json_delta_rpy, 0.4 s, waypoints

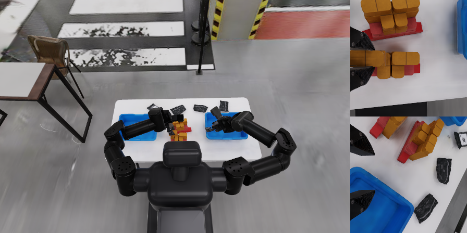R 459 -225 204, 40 32 -86, 60 -80 -2, 60. L 438 43 168, -1 -26 -97, -100 4 0, 25. Camera -197 2 1437, 52 2 -86, 0 -100 -2

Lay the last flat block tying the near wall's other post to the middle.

{"right": {"position": {"x": -6.7, "y": -16.2, "z": -10.0}, "rotation": {"roll": -0.5, "pitch": -0.1, "yaw": -17.7}, "grip": 0.57}, "left": {"grip": 0.00}}
